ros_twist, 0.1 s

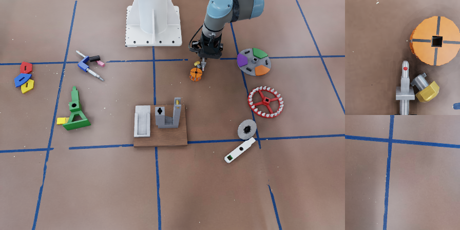R 428 -843 178, -5 -7 -100, 5 -100 6, 87. L 202 223 19, -14 1 -99, -17 -99 1, 20. Camera 863 -5 804, -43 7 -90, 7 100 4

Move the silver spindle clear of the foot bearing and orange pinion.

right_twist: {linear: {x: 0.000, y: 0.000, z: 0.000}, angular: {x: 0.00, y: 0.00, z: 0.00}}
right_gripper: {position: 0.088}
left_twist: {linear: {x: 0.001, y: 0.000, z: 0.007}, angular: {x: 0.00, y: 0.00, z: 0.00}}
left_gripper: {position: 0.000}
